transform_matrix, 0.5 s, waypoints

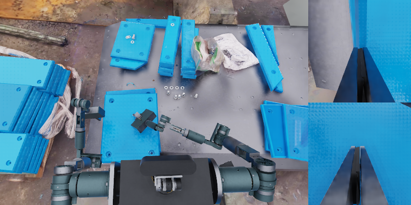R 408 158 153, 50 57 -66, 73 -68 -3, 0. L 395 398 158, -5 -21 -98, 0 -98 21, 0. Camera 27 42 1396, 36 -2 -93, -3 -100 1
right matrix: 0.466 0.731 0.498 0.408 0.463 -0.681 0.567 0.158 0.754 -0.034 -0.656 0.153; gripper: 0.000
left matrix: 0.999 -0.004 -0.047 0.395 -0.014 -0.977 -0.213 0.398 -0.045 0.213 -0.976 0.158; gripper: 0.000

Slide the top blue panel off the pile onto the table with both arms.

right matrix: 0.466 0.730 0.500 0.410 0.462 -0.683 0.566 0.158 0.754 -0.033 -0.656 0.152
left matrix: 0.999 0.009 -0.043 0.389 0.000 -0.978 -0.210 0.406 -0.044 0.210 -0.977 0.155
